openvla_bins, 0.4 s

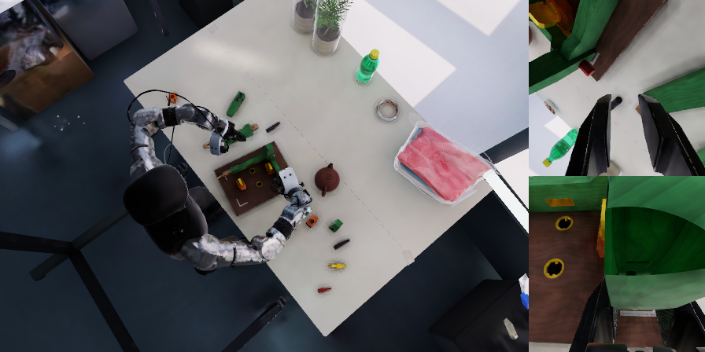R 60 4 1269, -36 -52 77, 89 -43 12, 26. L -83 -128 1258, 61 30 73, -71 -20 68, 23. Camera 1257, -1 -26 -97

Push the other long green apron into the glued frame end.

128 128 128 128 128 128 0 100 120 131 197 123 191 73
